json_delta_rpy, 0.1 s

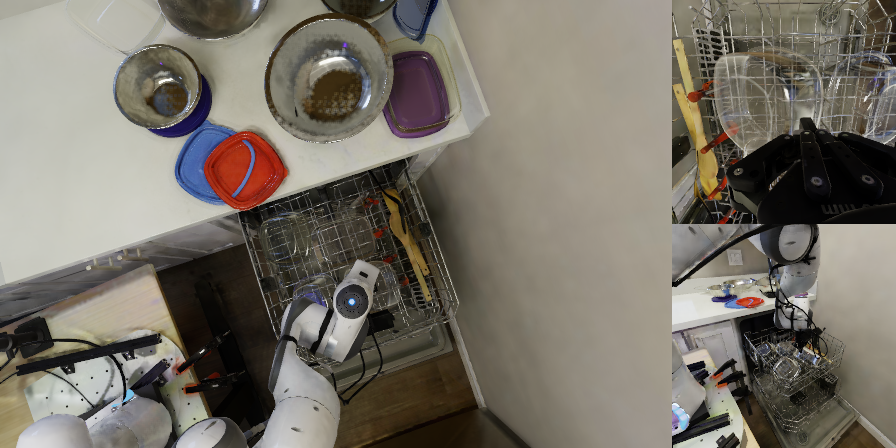R 598 69 -237, 6 -1 -100, -100 8 -6, 0. Camera 570 145 979, 5 10 -99, 91 -41 0

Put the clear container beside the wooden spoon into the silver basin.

{"arm": {"position": {"x": 0.5, "y": 0.0, "z": 0.0}}}
